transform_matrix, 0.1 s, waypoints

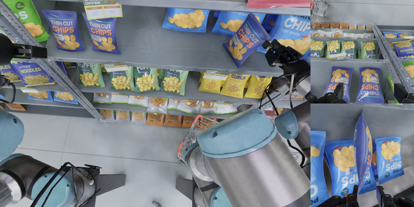R 526 -416 186, 87 43 -23, -36 89 29, 36. L 373 329 307, 45 -1 -89, 1 100 -1, 87. Camera 75 -41 840, 31 2 -95, 6 -100 0
right matrix: -0.332 -0.359 0.872 0.526 0.173 0.886 0.430 -0.416 -0.927 0.294 -0.232 0.186; gripper: 0.036
left matrix: -0.893 0.006 0.451 0.373 0.000 1.000 -0.014 0.329 -0.451 -0.012 -0.893 0.307; gripper: 0.087

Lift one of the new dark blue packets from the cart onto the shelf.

right matrix: -0.332 -0.361 0.871 0.523 0.172 0.885 0.432 -0.420 -0.928 0.293 -0.232 0.177
